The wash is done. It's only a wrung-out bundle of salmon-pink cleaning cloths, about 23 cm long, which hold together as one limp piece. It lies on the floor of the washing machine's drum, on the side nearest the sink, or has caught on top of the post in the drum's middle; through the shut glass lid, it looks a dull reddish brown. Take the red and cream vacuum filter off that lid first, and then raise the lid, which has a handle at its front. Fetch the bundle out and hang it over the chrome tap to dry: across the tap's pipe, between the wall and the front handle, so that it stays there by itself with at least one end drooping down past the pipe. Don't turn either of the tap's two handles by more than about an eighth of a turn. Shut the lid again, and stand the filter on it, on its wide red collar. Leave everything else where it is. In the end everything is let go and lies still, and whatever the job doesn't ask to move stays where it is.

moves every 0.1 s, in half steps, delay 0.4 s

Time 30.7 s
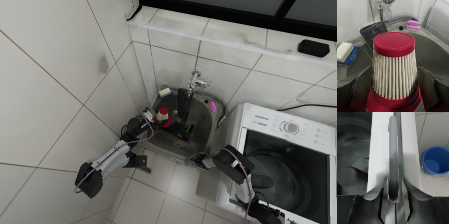C562 R631721208587538468462509408024 L488691346579502561561498421073

hold
R497500499502500499476
R497500499502500499476
R495500496500502500487
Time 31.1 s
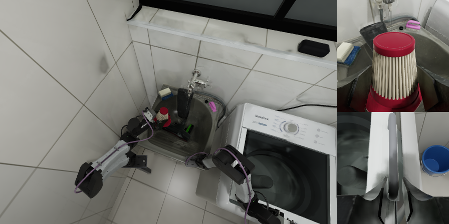C562 R631722208586539468462509408024 L488691346579502561561498421073

R496500497496500500487
R496500497496500500487
R498472496489500501490
R499446494485500501490
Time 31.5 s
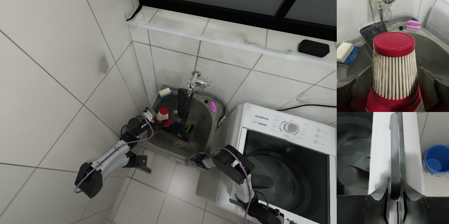C562 R631722208587539469462511408014 L488691346579502561561498421073

R500400496477498503490
R503356496466498504490
R504320503458494501490
R505350504463494498490
R506346508463494498490
R511340517460492500490
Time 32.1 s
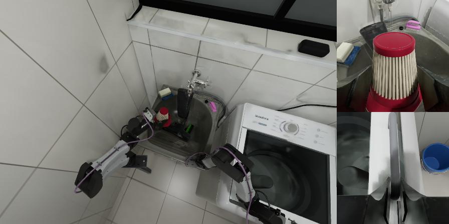C562 R631719208585541466460508409014 L488691346579502561561498421073

R510356515463492498490
R514332522458490497490
R518318536455488496490
R518338531459488494490
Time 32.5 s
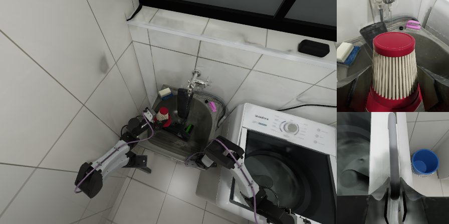C562 R631703208583540461459496409013 L488691346579502561561498421073

R522318543453484492490
R521350537461484489490
R526330552456482489490
R525350545461482486490
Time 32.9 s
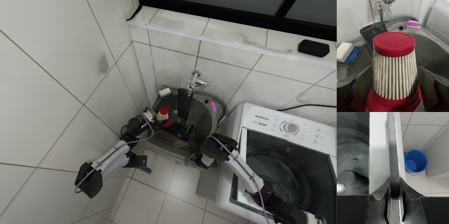C562 R631691210580541456458485410013 L488691346579502561561498421073

R531324561456480489490
R530346554463478485490
R526364547467478483490
R534352561464476482490
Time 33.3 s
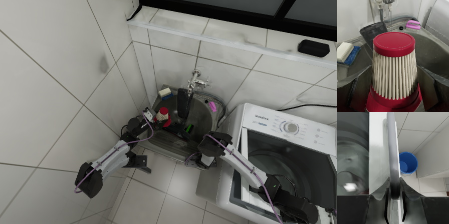C562 R632680212578541452459475412013 L488691346579502561561498421073

R532362558467476483490
R530366554469476482490
R535350569464474482490
R535362565468474481490
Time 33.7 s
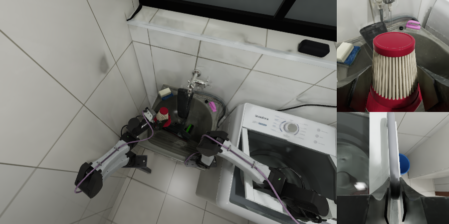C562 R633671215576539449460467415013 L488691346579502561561498421073

R533372560470474481490
R541362576469472482490
R537374569470472481490
R546346591465472484490
